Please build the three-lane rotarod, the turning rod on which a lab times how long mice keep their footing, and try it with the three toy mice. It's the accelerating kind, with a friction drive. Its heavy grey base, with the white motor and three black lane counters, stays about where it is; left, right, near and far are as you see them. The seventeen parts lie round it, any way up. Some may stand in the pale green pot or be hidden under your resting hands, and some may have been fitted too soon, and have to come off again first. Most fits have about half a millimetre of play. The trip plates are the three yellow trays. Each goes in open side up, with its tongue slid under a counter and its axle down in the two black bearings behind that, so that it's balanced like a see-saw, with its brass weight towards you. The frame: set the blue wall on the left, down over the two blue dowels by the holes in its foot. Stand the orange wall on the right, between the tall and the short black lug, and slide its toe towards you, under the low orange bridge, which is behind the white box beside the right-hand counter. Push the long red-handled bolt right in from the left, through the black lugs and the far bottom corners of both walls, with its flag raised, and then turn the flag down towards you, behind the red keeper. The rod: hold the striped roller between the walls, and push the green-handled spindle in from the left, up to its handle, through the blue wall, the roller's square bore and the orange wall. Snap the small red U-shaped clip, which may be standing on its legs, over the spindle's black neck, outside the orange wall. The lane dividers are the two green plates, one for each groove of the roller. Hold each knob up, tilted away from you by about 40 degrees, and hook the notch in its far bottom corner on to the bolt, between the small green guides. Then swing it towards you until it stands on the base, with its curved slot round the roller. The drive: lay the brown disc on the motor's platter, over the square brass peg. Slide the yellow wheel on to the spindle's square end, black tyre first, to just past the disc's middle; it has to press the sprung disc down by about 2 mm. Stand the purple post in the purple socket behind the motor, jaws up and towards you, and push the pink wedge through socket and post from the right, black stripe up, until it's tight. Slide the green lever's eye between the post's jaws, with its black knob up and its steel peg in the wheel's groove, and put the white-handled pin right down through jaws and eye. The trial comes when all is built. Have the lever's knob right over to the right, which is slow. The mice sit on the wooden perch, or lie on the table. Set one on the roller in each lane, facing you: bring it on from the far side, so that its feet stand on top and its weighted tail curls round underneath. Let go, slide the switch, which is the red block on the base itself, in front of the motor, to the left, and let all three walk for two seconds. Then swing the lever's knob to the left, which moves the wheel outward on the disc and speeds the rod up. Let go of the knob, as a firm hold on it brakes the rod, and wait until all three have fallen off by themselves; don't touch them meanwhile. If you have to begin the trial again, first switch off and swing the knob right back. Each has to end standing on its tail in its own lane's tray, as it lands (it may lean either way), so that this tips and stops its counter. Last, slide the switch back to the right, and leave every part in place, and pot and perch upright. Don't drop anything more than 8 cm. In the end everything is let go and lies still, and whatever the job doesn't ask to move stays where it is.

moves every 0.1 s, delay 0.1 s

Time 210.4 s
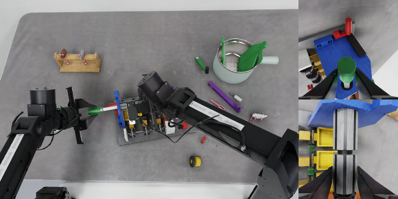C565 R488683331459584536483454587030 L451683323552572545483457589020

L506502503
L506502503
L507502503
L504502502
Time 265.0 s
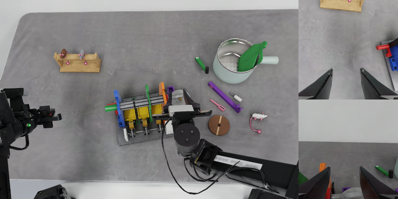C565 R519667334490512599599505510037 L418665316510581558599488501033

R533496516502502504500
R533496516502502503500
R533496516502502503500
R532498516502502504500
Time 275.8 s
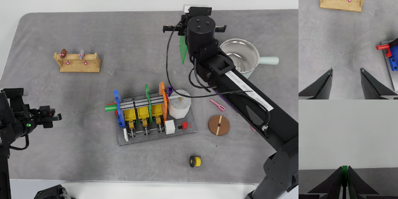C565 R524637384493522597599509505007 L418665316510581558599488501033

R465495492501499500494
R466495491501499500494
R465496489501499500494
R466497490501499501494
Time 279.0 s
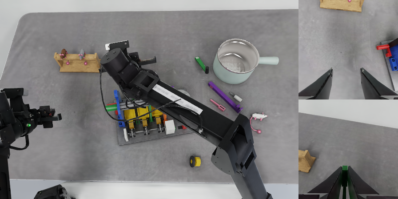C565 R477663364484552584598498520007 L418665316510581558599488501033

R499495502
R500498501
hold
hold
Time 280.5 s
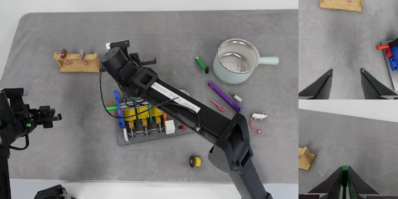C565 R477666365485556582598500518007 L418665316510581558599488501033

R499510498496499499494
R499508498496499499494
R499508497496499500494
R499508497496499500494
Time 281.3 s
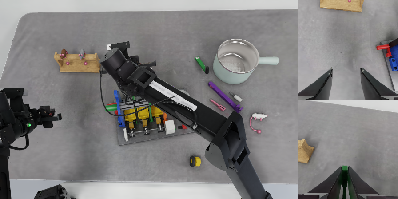C565 R477671364486561578598500518007 L418665316510581558599488501033

R499502496
R499498496
R499501494
R499500495
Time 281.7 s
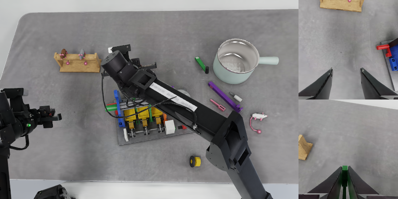C565 R477673363486562577598499518007 L418665316510581558599488501033

R500500497
R500501498
R500500498
R500500498
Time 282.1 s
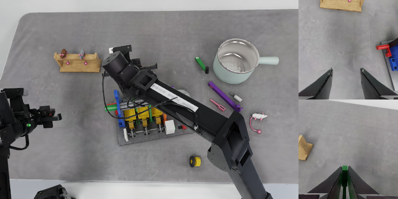C565 R478673363486562578598500518007 L418665316510581558599488501033

R500501498
hold
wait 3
R499501499498500500494
R499501498
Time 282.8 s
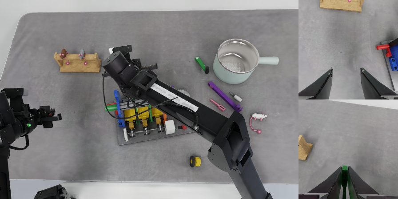C565 R478673363486562577598500518007 L418665316510581558599488501033

R498501498498500500494
R497501499498500500494
R497500499498499500494
hold
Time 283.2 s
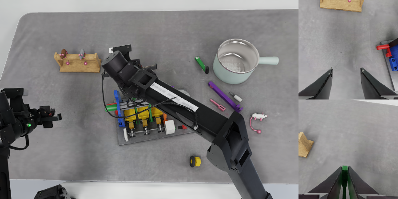C565 R478673362486564575598500518007 L418665316510581558599488501033

hold
hold
R499499502
hold
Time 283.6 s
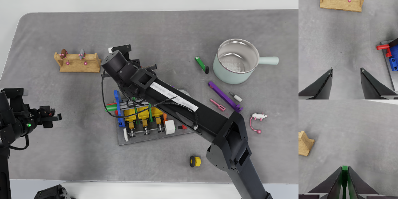C565 R477673362485565575598501519007 L418665316510581558599488501033

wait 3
R500501499
R500502498
R501503497
R500502497
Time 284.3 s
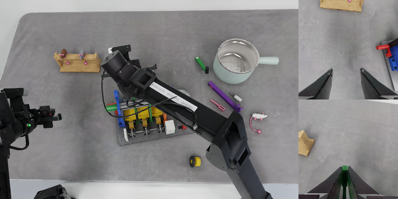C565 R477674362486565574598500519007 L418665316510581558599488501033

R500499498
R500496499
R501497500
R500498501
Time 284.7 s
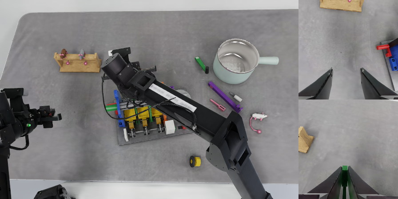C565 R477676361486566574598500519007 L418665316510581558599488501033

R500499501
R501500501
R501500501
R501500500
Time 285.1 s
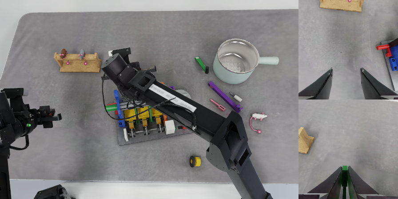C565 R477676361485565575598500519007 L418665316510581558599488501033

R501501501
R501502501501501500494
R501502502
R500502503502501500494
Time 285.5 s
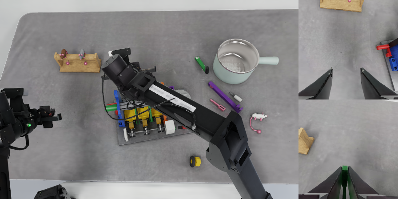C565 R477677361485565575598501519007 L418665316510581558599488501033

R501501500504500500494
R502499497506500501494
R502496494506500501494
R501496494505500500494
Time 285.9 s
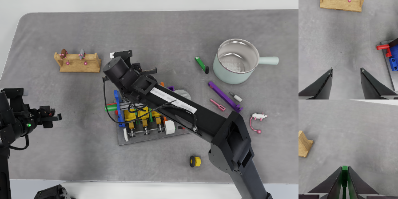C565 R477677361485561578598501518007 L418665316510581558599488501033

R502496494505500501494
R502497493506500501494
R502496493507500501494
R501497495505500500494
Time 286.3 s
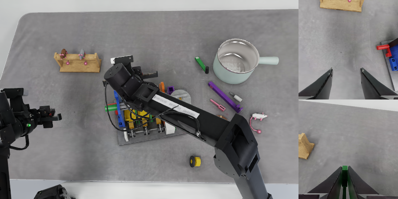C565 R478676359485555582598501518007 L418665316510581558599488501033

R501498497503500500494
R502498496503500500494
R502498497
R502498498
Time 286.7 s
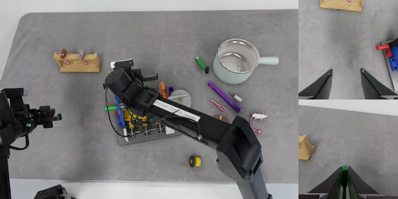C565 R478675357484551584598501518007 L418665316510581558599488501033

R502499499
hold
hold
hold
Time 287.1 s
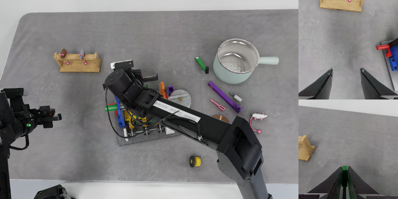C565 R478675357484551585598501518007 L418665316510581558599488501033

hold
hold
hold
hold
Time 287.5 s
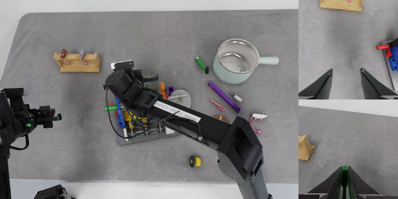C565 R478675357484551585598501518007 L418665316510581558599488501033

hold
R500499499503500501494
R499499497506500501494
R499498496506500501494
R499498496505500501494
R499498496504499502494
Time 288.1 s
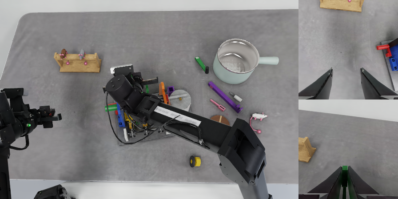C565 R478674355484545588598499518007 L418665316510581558599488501033

R500499497504500502494
R501499498504500502494
R502499498504500501494
R500499497504500502494
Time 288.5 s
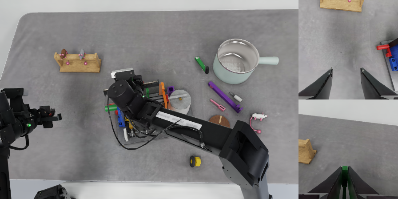C565 R478674353483541590598500519007 L418665316510581558599488501033

R500499496504500501494
R500498496504500502494
R500499496504500502494
R500498495505500502494
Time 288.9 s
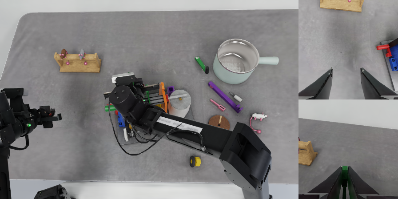C565 R479673351483536592598500519007 L418665316510581558599488501033

R501498494506500502494
R501498494506500502494
R501498494506500502494
R500499494506500502494
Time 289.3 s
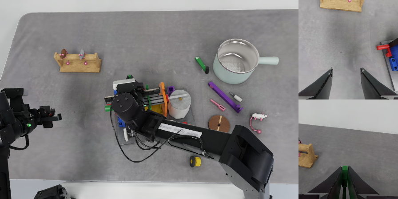C565 R479673349482529594598500519007 L418665316510581558599488501033

R500498494506500502494
R500498494506499502494
R500499494506499502494
R500499496504499502494
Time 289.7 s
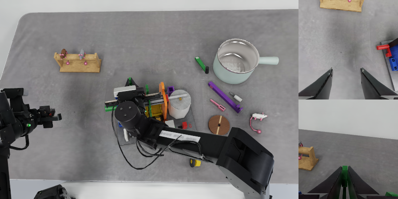C565 R480672346482522596598499519007 L418665316510581558599488501033

R500499496504500502494
R500499495504500502494
R500499495505500502494
R501499495505500501494
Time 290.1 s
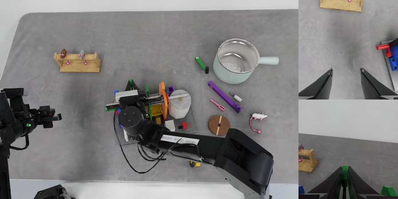C565 R481672344481517597598500519007 L418665316510581558599488501033

R501499495506501501494
R501499494506501502494
R501499496505501502494
R501499496505500502494
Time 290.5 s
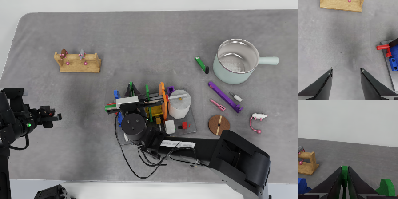C565 R481672342482510598598499518007 L418665316510581558599488501033

R501500495506500502494
R501499494506500501494
R501499494506500501494
R501500494507500502494
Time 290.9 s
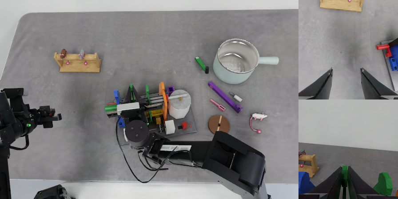C565 R481673339481504598598500519007 L418665316510581558599488501033

R501500494507500502494
R501499494506500502494
R500498497504499501494
hold
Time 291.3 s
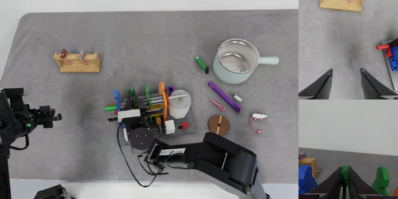C565 R482673337482497598598499518007 L418665316510581558599488501033

hold
R498499500
R498499500
hold
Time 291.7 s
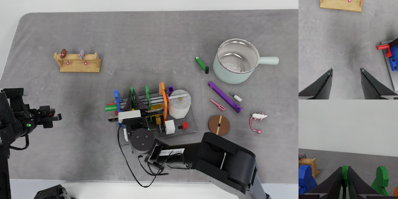C565 R482673336482496598598499518007 L418665316510581558599488501033

hold
hold
R499499500500500501515
R499499500500500501515
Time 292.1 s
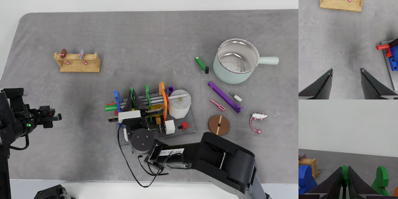C565 R482673336482496598598499518008 L418665316510581558599488501033

R499499500500500501512
hold
hold
hold
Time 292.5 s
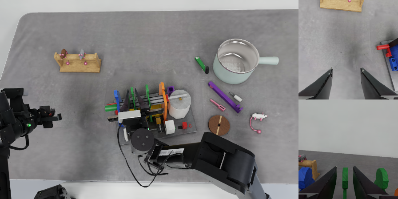C565 R482672337482495598598500518020 L418665316510581558599488501033

hold
R501502493
R503502485
R506501481
R505497479
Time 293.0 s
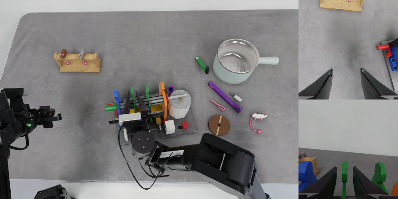C565 R482674334482496598598499518020 L418665316510581558599488501033

R513495476494500499500
R521494472488499496500
R517495481490499497500
R522502487488499496540
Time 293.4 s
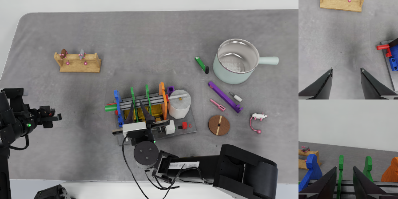C565 R486670324480504598598498520020 L418665316510581558599488501033

R531506487485498494540
R526501490489499496540
R526504494488498496536
R532505495486497494523
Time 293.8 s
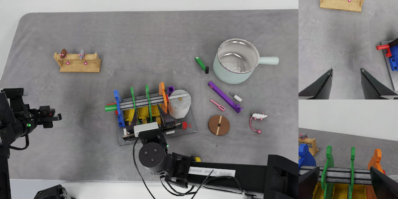C565 R495670320478519596597496524072 L418665316510581558599488501033

R531501496488499496510
R531503497487498496500
R535505498485497494500
R533502499487498495500
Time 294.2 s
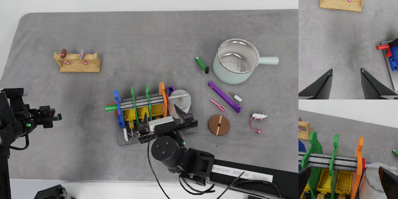C565 R506670319476536590596494527088 L418665316510581558599488501033

R532503498487498495500
R535503499485497495500
R531501500487498497500
R530504500487497496500
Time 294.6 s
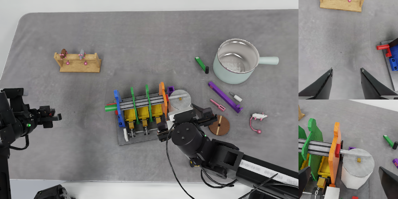C565 R520671319477553582595494530088 L418665316510581558599488501033

R533506500486497495500
R530503501488497496500
R529506500488496496500
R532510500486496495500
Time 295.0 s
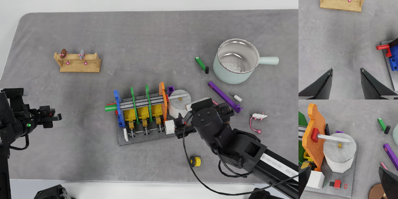C565 R531673320479567571594495533088 L418665316510581558599488501033

R528508500488496496500
R526511500488495496500
R528515500487495495500
R524513500489496495500
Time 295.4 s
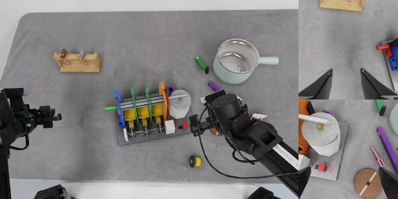C565 R543678320481580557593496536088 L418665316510581558599488501033

R522517499489496496500
R523521500488496496500
R520519500489496496500
R516520499489495496500
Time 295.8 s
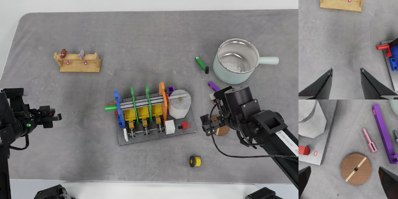C565 R553686320485590542592497539088 L418665316510581558599488501033

R513521500490495497500
R513522500490496496500
R508513500494497498500
R505511500495498498500
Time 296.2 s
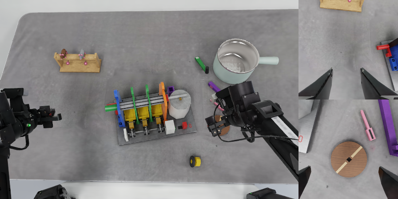C565 R558695320488595528590499543088 L418665316510581558599488501033

R502510501496498499500
R502511500495498499500
R502508501497498499500
R501506501497499499500
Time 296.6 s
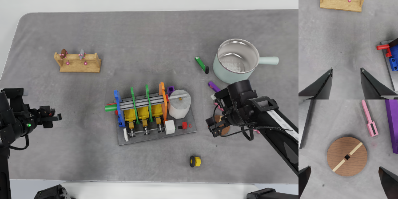C565 R559700320490597521589500545088 L418665316510581558599488501033

R501505501
R501505501498499499500
R502506501498499499500
R502505501
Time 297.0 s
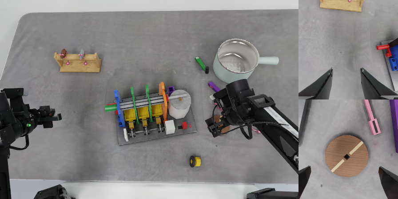C565 R560702320491598516589501545088 L418665316510581558599488501033

hold
hold
hold
hold
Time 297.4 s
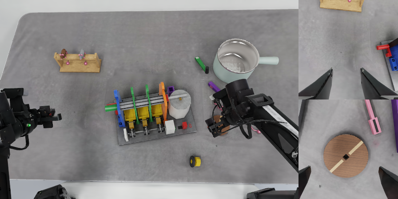C565 R560703320491598516589501546088 L418665316510581558599488501033

R499508502500499500500
R499516503
R499515502
R499512503
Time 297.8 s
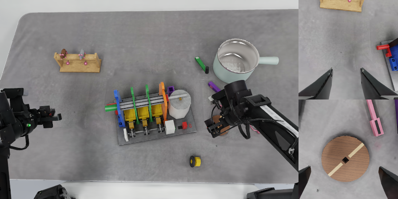C565 R560707320492598515589501546088 L418665316510581558599488501033

R498510503
R499511502
R499506501
R499506501
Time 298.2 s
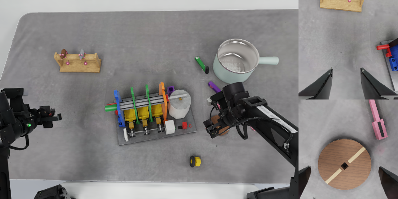C565 R560711321492598515589500546088 L418665316510581558599488501033

R499507501
R499506500
R499505500
R499505500
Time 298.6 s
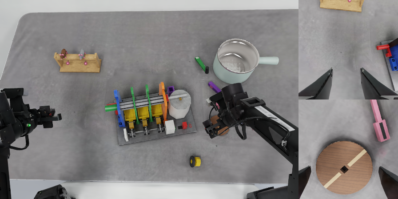C565 R560712322491598516589500546088 L418665316510581558599488501033

R499505500
R499504500
R499503500
hold
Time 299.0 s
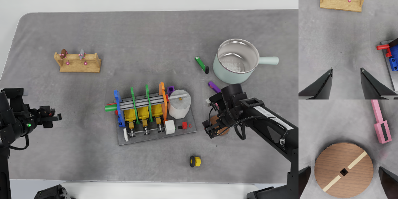C565 R560714322491598516589500546088 L418665316510581558599488501033

R499501499499501500460
R499500499499501500460
R499500499499500500460
R500500499500500500460
